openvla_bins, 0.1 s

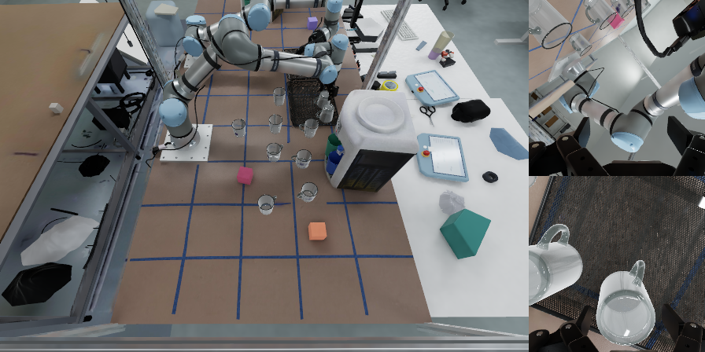R 347 -462 1303, 1 48 88, -44 -78 44, 82. L 195 -649 1198, -64 68 -36, 58 12 -81, 87. Camera 1004, -2 -48 -88

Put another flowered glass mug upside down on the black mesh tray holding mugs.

128 126 124 128 128 128 240 128 128 128 128 128 128 255
